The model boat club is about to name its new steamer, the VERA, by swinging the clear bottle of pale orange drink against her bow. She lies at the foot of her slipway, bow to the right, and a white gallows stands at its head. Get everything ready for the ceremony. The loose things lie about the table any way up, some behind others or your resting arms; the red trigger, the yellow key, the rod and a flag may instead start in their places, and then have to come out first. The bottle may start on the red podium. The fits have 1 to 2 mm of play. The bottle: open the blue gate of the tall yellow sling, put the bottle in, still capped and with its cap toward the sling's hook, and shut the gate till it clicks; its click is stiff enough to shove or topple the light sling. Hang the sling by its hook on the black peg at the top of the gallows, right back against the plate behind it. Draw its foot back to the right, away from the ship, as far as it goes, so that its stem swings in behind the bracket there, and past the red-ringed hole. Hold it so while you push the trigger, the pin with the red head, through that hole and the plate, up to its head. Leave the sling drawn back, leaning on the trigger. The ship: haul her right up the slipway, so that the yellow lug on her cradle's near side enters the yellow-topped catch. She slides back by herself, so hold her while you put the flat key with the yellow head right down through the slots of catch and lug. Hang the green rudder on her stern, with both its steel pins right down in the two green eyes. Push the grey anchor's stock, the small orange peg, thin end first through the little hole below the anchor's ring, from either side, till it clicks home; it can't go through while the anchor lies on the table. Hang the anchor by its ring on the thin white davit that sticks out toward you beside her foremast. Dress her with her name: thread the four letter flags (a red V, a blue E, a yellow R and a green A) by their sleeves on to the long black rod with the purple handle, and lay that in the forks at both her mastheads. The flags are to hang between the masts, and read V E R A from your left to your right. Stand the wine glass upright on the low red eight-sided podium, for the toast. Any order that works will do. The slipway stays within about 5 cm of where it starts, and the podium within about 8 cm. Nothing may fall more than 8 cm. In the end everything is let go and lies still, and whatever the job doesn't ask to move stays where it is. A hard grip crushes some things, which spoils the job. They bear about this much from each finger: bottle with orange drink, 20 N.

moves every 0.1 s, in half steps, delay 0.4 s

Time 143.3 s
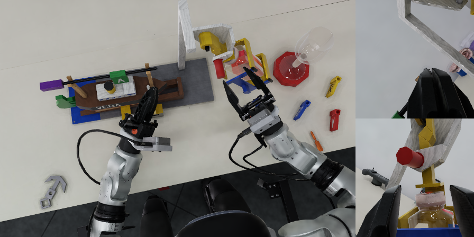C579 R527659303440467573579458545042e587665241 L488662298542462582567574500000e460684215

L437510491491486486500
L436510493491486486500
L428514491487484485500
L417518489485482483500
L434512493488486487500
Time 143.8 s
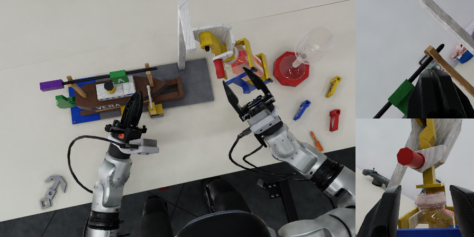C579 R526659303440467573579458545042e587665241 L479666296534466588571570499000e459683210

L434510495488486487500
L424516494487484485500
L414520492485482483500
L430514494489486485500
L437510497490488490500
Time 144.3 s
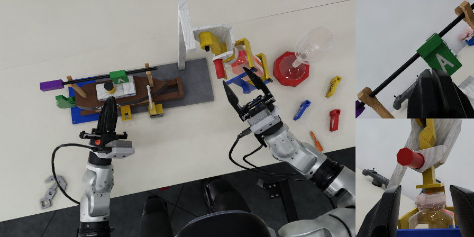C579 R527659303440467573579458545042e587665241 L465668294521472594578562501000e457682206

L445508499491490492500
L447508499491490492500
L455504501493492493500
L463502501495494495500
L469502500496494497500
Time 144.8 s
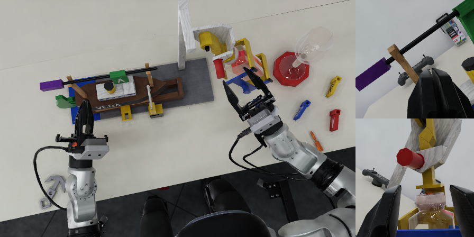C579 R526658303440467573579458545042e587665241 L451671293509478597584554504000e455680204

L471500500498494498500
L473500501498496498500
L476500499498496500500
L476498499498496500500
L480498500
